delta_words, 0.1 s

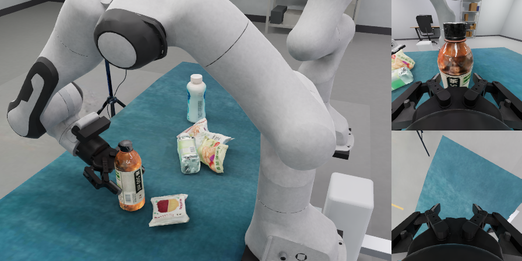R 41 428 1483, 0 100 0, 100 0 7, 85. L -164 610 764, 78 42 -46, -51 0 -86, 85. Camera 689, 0 52 86, 100 0 0

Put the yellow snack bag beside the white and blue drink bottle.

R right 0 tipaway 0 open 1 L left 1 up 1 tipaway 0
